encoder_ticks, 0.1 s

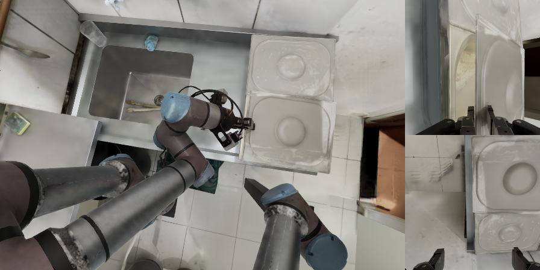R joints 45 -126 111 -94 -70 -40, 378 -346 418, 47 3 -88, 0 100 3, 88. L joints 47 -86 141 -186 -121 -234, 346 -36 168, 5 -75 -66, -2 -66 75, 19. Camera 232 66 752, 10 10 -99, 16 -98 -9
2562,620,3308,976,1255,1590,88,2581,1065,3656,-65,673,-616,19

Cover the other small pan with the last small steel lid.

2562,620,3308,976,1255,1590,88,2583,1069,3658,-66,675,-615,0
